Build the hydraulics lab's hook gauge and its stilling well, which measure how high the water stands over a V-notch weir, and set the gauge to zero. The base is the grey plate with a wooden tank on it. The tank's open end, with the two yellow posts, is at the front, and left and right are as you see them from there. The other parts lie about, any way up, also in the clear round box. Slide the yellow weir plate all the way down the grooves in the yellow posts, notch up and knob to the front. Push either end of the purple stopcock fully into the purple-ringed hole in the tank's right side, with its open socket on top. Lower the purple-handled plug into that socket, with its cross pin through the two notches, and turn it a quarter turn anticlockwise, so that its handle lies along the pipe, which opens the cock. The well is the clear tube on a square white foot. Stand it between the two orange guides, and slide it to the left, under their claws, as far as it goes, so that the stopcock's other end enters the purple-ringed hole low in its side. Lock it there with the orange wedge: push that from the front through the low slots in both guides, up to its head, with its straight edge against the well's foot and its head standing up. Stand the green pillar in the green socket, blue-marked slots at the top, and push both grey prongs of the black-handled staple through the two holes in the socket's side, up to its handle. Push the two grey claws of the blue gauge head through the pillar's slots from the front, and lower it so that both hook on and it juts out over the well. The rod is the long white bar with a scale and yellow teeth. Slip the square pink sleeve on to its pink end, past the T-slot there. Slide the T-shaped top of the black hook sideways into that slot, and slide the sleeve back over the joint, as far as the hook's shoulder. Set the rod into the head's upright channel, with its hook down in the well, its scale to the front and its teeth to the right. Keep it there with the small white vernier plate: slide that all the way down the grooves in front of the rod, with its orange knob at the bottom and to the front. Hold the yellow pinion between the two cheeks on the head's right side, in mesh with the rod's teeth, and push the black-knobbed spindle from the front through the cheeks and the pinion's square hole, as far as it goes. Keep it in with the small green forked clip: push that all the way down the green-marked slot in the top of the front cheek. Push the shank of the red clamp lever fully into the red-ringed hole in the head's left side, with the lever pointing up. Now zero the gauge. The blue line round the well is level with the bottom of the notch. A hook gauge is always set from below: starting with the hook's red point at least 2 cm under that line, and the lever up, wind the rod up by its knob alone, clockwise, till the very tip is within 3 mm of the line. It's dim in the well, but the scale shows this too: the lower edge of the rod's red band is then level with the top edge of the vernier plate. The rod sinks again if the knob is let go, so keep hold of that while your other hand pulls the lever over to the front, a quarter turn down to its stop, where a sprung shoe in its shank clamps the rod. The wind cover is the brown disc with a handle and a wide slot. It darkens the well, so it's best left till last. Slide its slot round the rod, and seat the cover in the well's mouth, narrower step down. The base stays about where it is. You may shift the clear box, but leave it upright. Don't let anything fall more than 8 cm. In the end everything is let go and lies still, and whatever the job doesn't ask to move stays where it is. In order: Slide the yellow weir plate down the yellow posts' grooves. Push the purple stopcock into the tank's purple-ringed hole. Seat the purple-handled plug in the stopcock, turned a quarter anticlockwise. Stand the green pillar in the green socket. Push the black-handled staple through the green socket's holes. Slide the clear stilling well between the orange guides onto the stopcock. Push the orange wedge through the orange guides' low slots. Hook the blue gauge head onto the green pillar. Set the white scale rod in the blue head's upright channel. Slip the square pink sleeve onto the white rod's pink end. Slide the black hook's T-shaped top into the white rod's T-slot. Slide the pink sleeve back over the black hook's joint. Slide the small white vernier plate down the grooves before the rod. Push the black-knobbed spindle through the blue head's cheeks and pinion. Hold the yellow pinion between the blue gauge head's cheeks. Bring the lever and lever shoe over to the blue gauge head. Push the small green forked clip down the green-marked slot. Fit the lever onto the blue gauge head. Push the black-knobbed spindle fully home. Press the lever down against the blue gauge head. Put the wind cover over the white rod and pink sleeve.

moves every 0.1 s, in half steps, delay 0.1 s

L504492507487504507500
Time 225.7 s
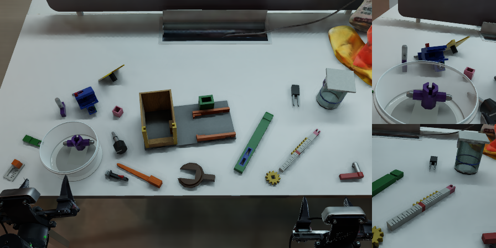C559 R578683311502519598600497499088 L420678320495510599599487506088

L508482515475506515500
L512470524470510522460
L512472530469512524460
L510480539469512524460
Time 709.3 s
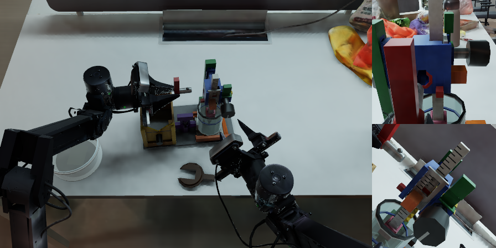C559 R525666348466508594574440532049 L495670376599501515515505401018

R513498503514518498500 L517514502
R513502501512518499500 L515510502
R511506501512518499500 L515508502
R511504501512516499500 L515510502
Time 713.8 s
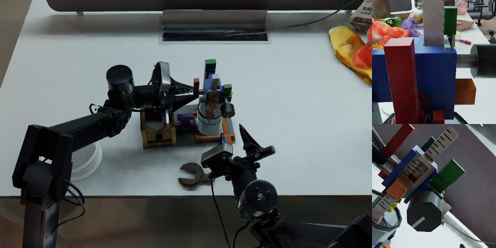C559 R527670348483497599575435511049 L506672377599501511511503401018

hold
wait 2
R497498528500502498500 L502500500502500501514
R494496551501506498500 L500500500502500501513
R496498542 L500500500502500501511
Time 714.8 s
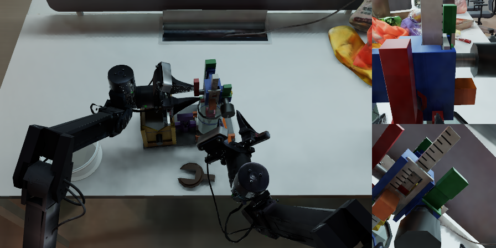C559 R526669358487496599576435507049 L507673377599502511511504401030

R496500524 L481496499
R498500517501502496500 L484496496
R499500513 L483496496
R498498509 L484496494
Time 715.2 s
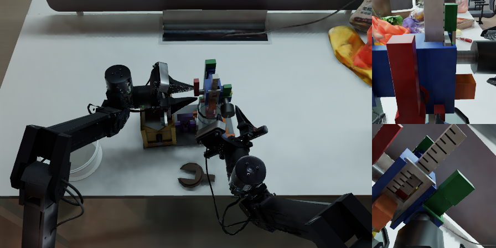C559 R525669361488497599575434507049 L505673377599502512512504401030

R501494510 L483496492
R501496510 L483496492
R500498508 L486494493
R497500505 L493494496504494509500
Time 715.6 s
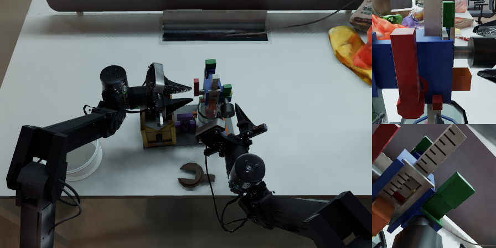C559 R525669362489496599575434506049 L502673376599502512512503401030

R499500504 L497494497507484521500
L498498500507476527471
L500504502508476531471
L500510502506476532484
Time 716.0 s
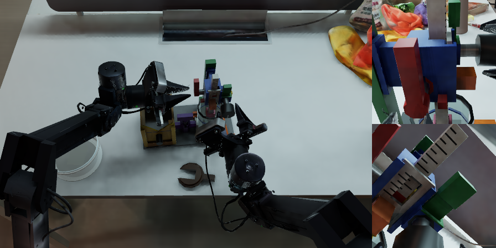C559 R525669363489496599575434506049 L501671377597513522521509403009

L498508500506474532500
R498500500500502498460 L498506500508474531500
R498500500500502500460 L496506501508474531500
R500500500500502500464 L497506503505474530500
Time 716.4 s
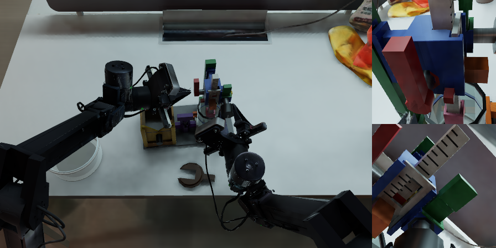C559 R525669363489496599574433506034 L501671377588530537533519407000

R500500500500500500469 L494506501505476530500
R500500500500500500469 L496504501503484520500
R500500498500500500469 L496500501502492510500
L498496500
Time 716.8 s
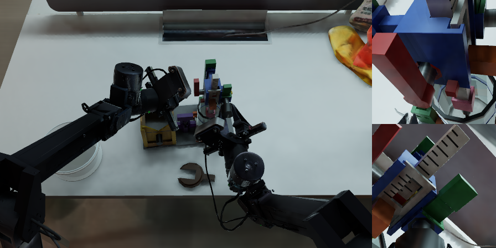C559 R525669363489496599574433506032 L501672377577542548540527412000

L498496500
L498496500
L498496500
hold
hold
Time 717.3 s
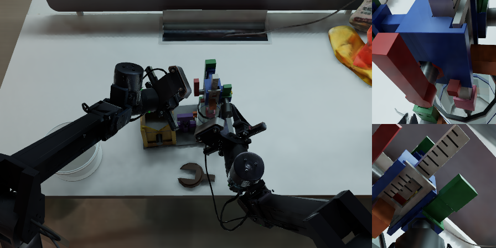C559 R525669363489496599574433506032 L500672377576542549541528413000

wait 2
L506500500
L513500501
L517500504
L521502503
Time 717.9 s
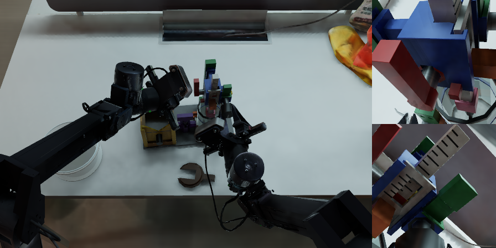C559 R525669363489496599574433506032 L501671377576541550541529413000

L513508503
L513510501
L515508502
L515508500
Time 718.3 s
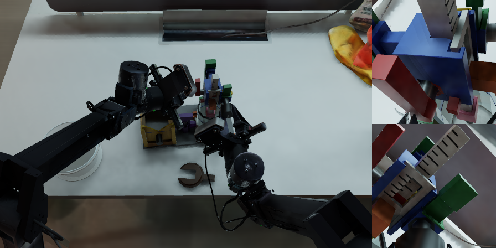C559 R525669363489496599574433506032 L504671377576541550541529413000

L511508501
L509508504
L509508502
L508510500
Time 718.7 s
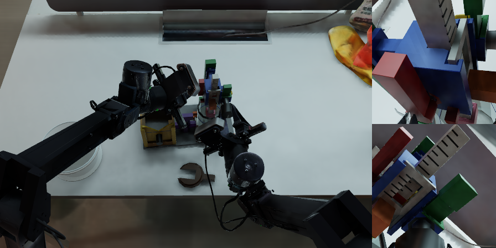C559 R525669363489496599574433506032 L505670378576541550541529413000

L506510500
L504510501
L504508501
L504508501
L504506499
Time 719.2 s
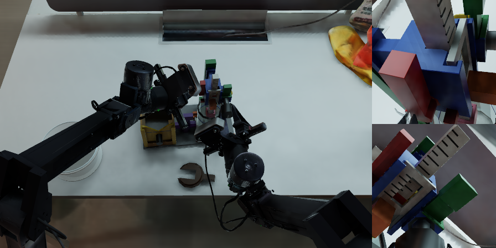C559 R525669363489496599574433506032 L506671378576542550541529413000

L504504499
hold
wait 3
R498500500498498517490
R498500500496498532490
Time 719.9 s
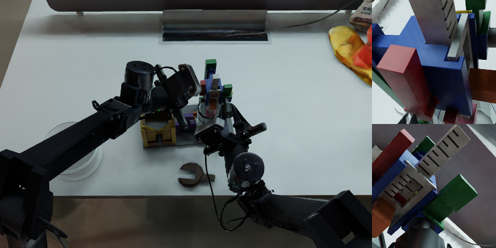C559 R525669363489496599575434505032 L506672378576542550541528413000

R500500500495496545490
R500500500495496547490
R498500500496496549490
R498498500494496549490
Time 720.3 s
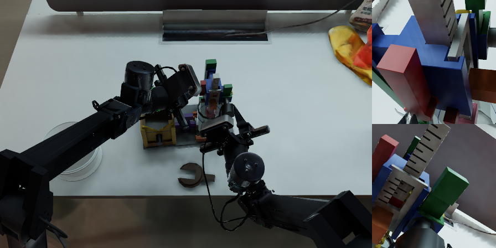C559 R525669363489496599588454508032 L506672378576542550541528413000

R498498500494496549490
R498498500494496549490
R498498500496496549490
R498498500496496549490
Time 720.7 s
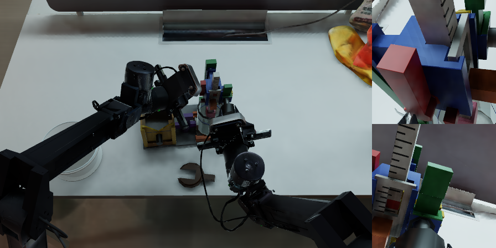C559 R525669363489497599598481510032 L506672378576542550541528413000

R498498500496496549490
R500498500496496550490
R500498500496496550490
R500498500496496549490
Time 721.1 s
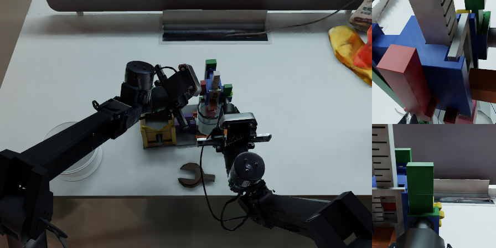C559 R525669363489496599599509511032 L506672378576542550541528413000

R500498500496496549490
R500498500496496549490
R500498500496496549490
R500498500496496549490
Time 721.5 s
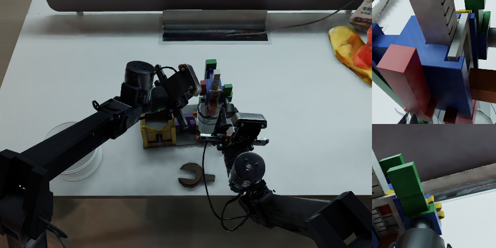C559 R525669363489496599592537512032 L506672378576542550541528413000

R500498500496496549490
R500496500496496549490
R500498500496496549490
R500498502496496549490
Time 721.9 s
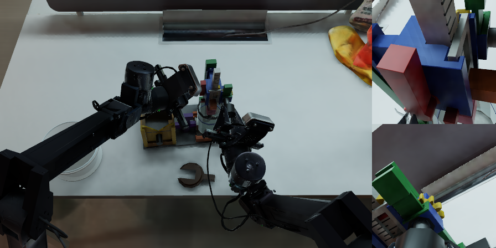C559 R525669363489496599578562512032 L506672378576542550541528413000

R500496502496498550490
R500498500496498549490
R500496500496498549490
R500496500496498549490
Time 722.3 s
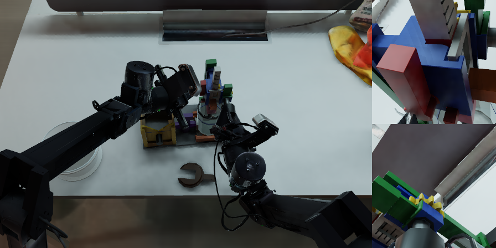C559 R525669363489496599557582510032 L506672378576542550541528413000

R500498500498498533490
R500498500500498516490
R500496502501500506490
hold
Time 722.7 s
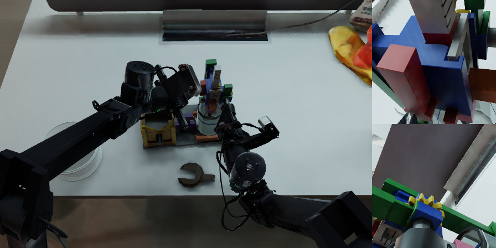C559 R525669363489496599542590509032 L506672378576542549541528413000

hold
hold
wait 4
R500498500500500506490
R500498500499500513490
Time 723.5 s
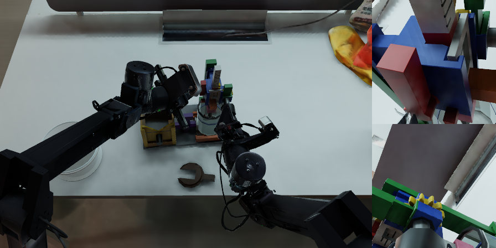C559 R525669363489495599542591509032 L506672378576542549541528413000

R500498500498498517490
R500498500498498517490
R500498500498498517490
R500498500498498517490
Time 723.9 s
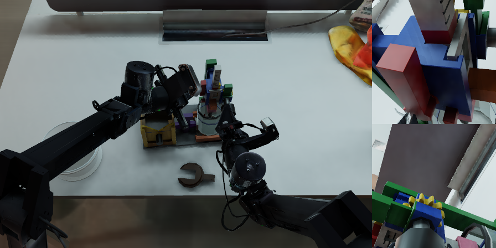C559 R525669363489495599533594508032 L506672378576542549541528413000

R500498500498498517490
R500498500498498517490
R500498500499500511490
hold
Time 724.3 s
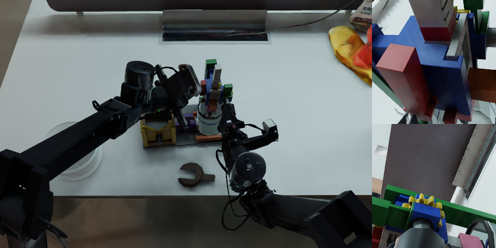C559 R525669363489495599523597507032 L506672378576542549541528413000

hold
hold
L481496499
L462494497
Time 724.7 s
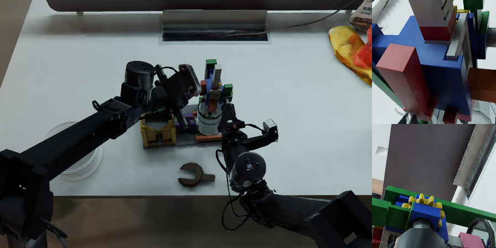C559 R525669363489495599522597507032 L506672378576542549541528413000

L466472503
L470450520503494503500
L478438526503492503500
L479440522501494504500
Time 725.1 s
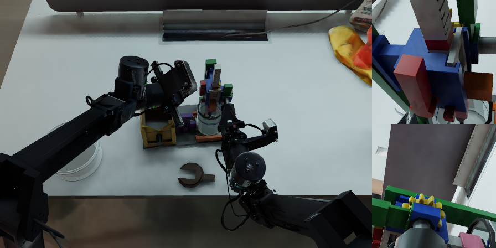C559 R525669363489495599522597507032 L504666377579541546538526411000

L483462521499492504500
L487482524499492504500
L495504528500490506500
L499518529500490506500
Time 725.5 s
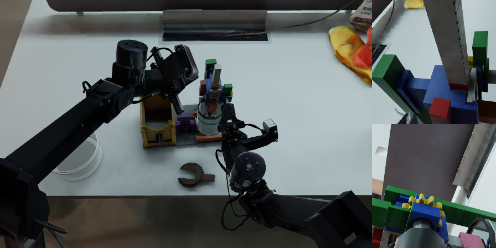C559 R525669363489496599522597507032 L506658379580540545537527411000

L501520529500490506500
L500518531501488504500
L493510520501488504500
L487506507501488504500
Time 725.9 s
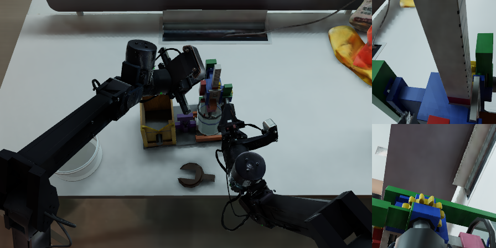C559 R525669363489496599522597507032 L510661380580541544536526410000

L483500498503488503500
L485500489503490503500
L486498487503490503500
L486500487503490503500
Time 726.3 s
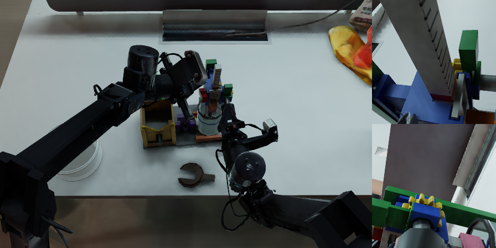C559 R525669363489496599522597507032 L510662377579541544536526411000

L485506489501490504500
L484512494501490504500
L484518496501490504500
L486524495501490504500
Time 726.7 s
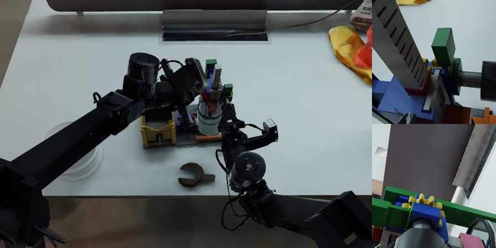C559 R525669363489496599522597507032 L510663373579541545537527411000

L488528493501492504500
L489530490499492504500
L490526492500492502500
L490526494500492502500
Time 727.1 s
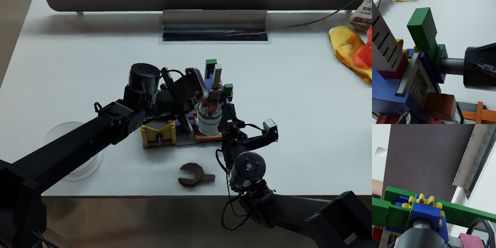C559 R525669363489496599522597507032 L511667370579542545537527411000

L488524501503490503500
L482522509503490503500
L479516514501488504500
L477514516499488504500
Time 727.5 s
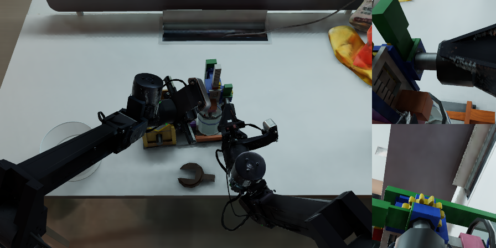C559 R525669363489496599522597507032 L512670367580540544536527411000

L477514516498488507500
L477514516500488506500
L477514516500488506500
L477514516500488506500
L480494511498488507500
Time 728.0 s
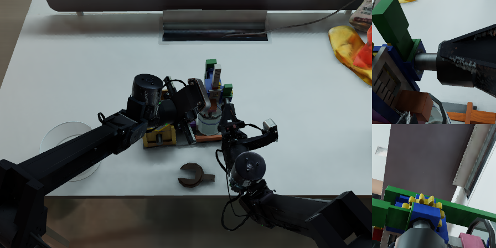C559 R525669363489496599522597507032 L512670367580540545536527411000

L487474505497490505500
L478466502499494504500
L473458499
L469454500
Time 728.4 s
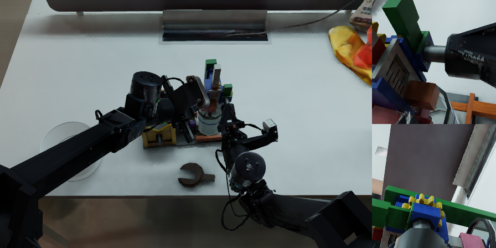C559 R525669363489496599522597507032 L509669367576545547539526412000

L471452499505502497500
L485464498503504495500
L497474497503504495500
L503482497503504497500
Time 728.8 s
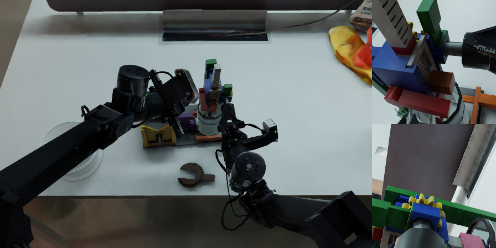C559 R525669363489496599522597507032 L504664367575544548541526413000

L504484499505504497500
L504482499505504497500
L504480499505504497500
L504482501505502497500
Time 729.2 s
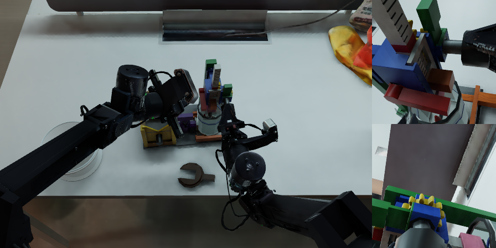C559 R525669363489496599522597507032 L504664367576545548540526412000

L502486501
L500494502
hold
hold
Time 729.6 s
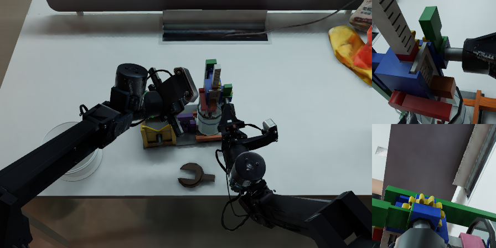C559 R525669363489496599522597507032 L504662367577543548540527412000

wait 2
R500500500500500502519
R500500500500500502519
R500500500500500500516
R500510500
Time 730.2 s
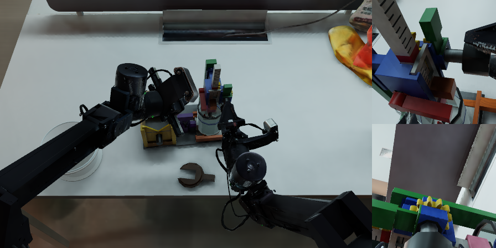C559 R525668363489493599521597509048 L504662367577542548540527412000

R500512500
R500508500
R500506500
R500504500
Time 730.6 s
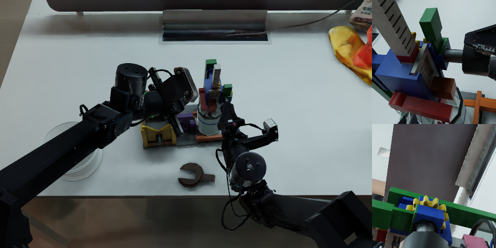C559 R525669363489495599522597508049 L504662367577542548540527412000

hold
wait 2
R502502477500496500500 L498516484495502512514
R505504453 L498532468489504521509
R504498433501486496500 L495548454484506533528
